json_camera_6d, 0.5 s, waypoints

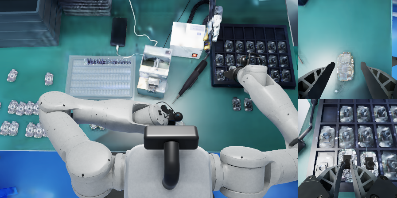R 394 -126 1242, 1 -20 98, 100 3 0, 15. L 123 111 1172, 49 17 85, 22 93 -31, 56. Camera 1195, 0 -32 -95
{"right": {"position": [0.394, -0.126, 1.242], "rotation": [0.026, -0.979, -0.201, 1.000, 0.027, -0.003], "gripper": 0.015}, "left": {"position": [0.123, 0.111, 1.172], "rotation": [0.843, -0.336, -0.419, 0.216, 0.926, -0.308], "gripper": 0.056}}

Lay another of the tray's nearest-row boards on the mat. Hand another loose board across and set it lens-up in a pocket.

{"right": {"position": [0.392, -0.122, 1.249], "rotation": [0.024, -0.980, -0.199, 1.000, 0.025, -0.002], "gripper": 0.000}, "left": {"position": [0.123, 0.111, 1.172], "rotation": [0.843, -0.336, -0.420, 0.216, 0.927, -0.308], "gripper": 0.056}}
